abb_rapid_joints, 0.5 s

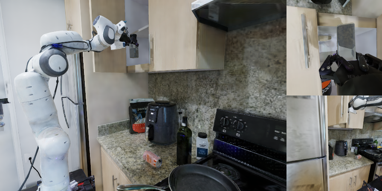R joints 6 -12 12 -86 -11 147 14, 614 204 793, 94 18 -30, -18 98 2, 58. Camera -46 -740 552, 61 78 -13, 79 -62 -2
MoveAbsJ [5.9,-12.0,12.1,-85.7,-11.4,146.8,13.9], vmax, fine, tool0;
g_MoveTo 57.7;

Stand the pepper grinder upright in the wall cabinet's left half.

MoveAbsJ [7.0,-9.3,12.5,-83.1,-11.1,143.9,11.7], vmax, fine, tool0;
g_MoveTo 17.9;
